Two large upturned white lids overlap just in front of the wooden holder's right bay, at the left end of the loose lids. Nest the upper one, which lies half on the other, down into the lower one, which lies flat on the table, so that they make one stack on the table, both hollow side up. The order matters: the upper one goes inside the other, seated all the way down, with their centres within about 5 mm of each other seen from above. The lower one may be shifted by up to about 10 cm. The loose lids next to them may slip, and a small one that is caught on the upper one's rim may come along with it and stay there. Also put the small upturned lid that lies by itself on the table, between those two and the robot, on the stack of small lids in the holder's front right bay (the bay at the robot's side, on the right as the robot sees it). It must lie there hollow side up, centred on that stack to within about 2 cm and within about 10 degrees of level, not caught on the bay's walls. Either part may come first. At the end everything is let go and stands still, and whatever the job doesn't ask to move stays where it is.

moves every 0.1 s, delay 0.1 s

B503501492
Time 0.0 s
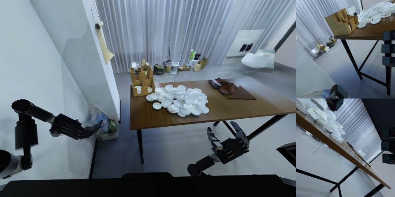C542 R615651337499538593400500499114e612648250 L389649352498536593600498503114e357634286 E500543

B505503487
B508504483
B509505481
B510505479
B510505478
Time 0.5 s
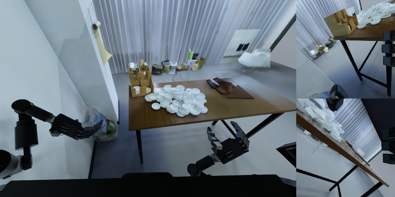C542 R616651336500538593400500500114e612648250 L390649352498536593600498503114e357634286 E500543

B511505478
B511505477
B511505477
B511505477
B510505477
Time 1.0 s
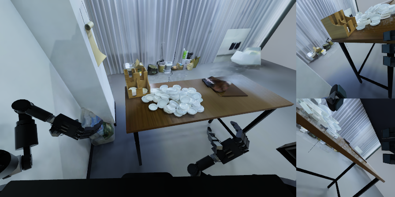C542 R614647339499538593400500499114e611645253 L389646355498536593600498503114e356631288 E500543

B510505478
B510505478
B510506478
B511506478
B511506478
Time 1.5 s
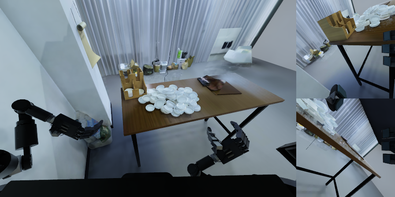C542 R615649337499538593400500499114e612647251 L389648352498536593600498503114e358633285 E500543

B511505478
B510505477
B510505477
B510506477
B510506477
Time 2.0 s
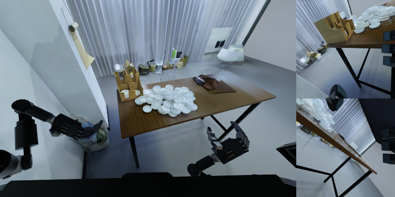C542 R615649338499538593400500499114e612647252 L389648354498536593600498503114e357633287 E500543

B511506478
B511505478
B511505478
B511505478
B510506477
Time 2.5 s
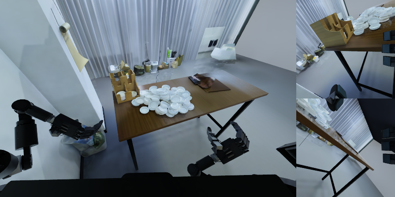C542 R617652337500538593400500500114e613650250 L391651353498536593600498502114e359635287 E500543

B510506477
B510506477
B510506478
B510505478
B510505478
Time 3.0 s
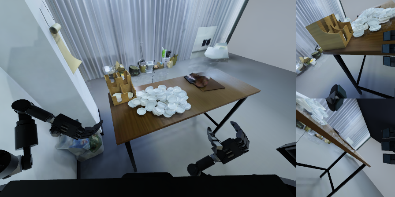C542 R612650338500538593400500500114e608647252 L386648355498536593600498503114e354633288 E500543

B510505478
B510506478
B510506477
B510506477
B510506477
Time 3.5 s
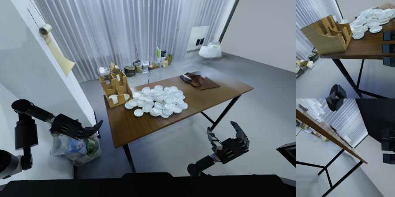C542 R622650339500538593400500500114e618647252 L396648355499536593600498502114e364633289 E500543

B510505477
B510505478
B508504483
B505503489
B503503494
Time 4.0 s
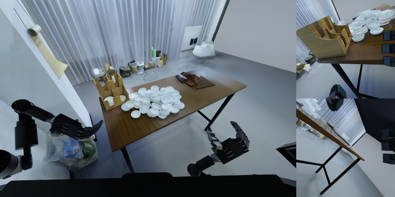C542 R615650337499538593400500499114e613647250 L389648351497536593600498504114e358633284 E500543

hold
hold
hold
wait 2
L509499502497495496495
L518498504494489492495
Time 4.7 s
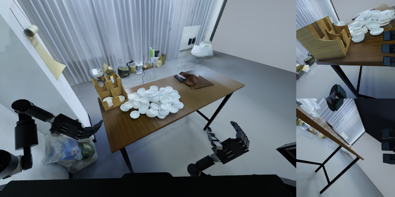C542 R615650337498538593400500498114e613647251 L390649350494539592600497507110e361635283 E500543

L531497507491482486491e520513490
L540497509489477482489e529517486
L545496510488475481492
L547497510487475480489
L548498512487474480493
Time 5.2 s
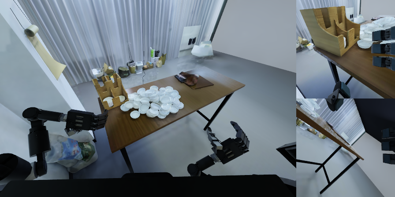C542 R615650337498538593400500498114e613647251 L410647355476561575583473549090e379642277 E500543

L548499512487474480488
L548500512487475481493
L548502512487475481489
L550504513487475481492
L551506514486475481489
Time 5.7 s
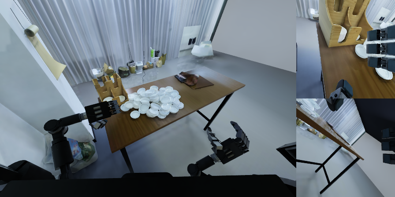C542 R615650337498538593400500498114e613647251 L433648362472583548544466583060e411644267 E500543

L551509515487476482493
L552511516487476482488
L551514516488479483494e547471472
L549516516490482485491e519485474
L541519515492485489496
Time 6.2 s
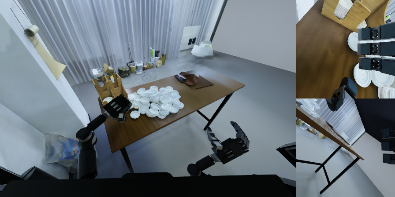C542 R615650337498538593400500498114e613647251 L459653372488597520496479598034e443632254 E500543

L537519514493488491494
L529517513495492493500e498500501
L524515511497495495500e497502505
L516512508498497497500
L512508505498498498500
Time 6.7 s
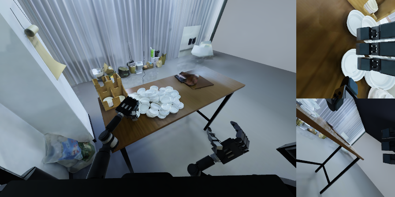C542 R615650337498538593400500498114e613647251 L475663378498599510478490597028e445630251 E500543

L505503503e495504502
L502499501e492506500
hold
hold
hold
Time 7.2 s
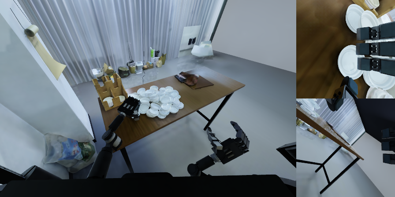C542 R615650337498538593400500498114e613647251 L477663380498600509476491597028e444631252 E500543

hold
L502506497
L504512495
L505515495e491506497
L503514497e487509499
L501512499
L500508500
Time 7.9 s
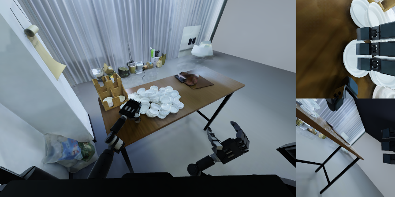C542 R615650337498538593400500498114e613647251 L478669378498600510476490597028e441632252 E500543

L501505500e489507500
L500504500e485509500
L499503500
hold
hold
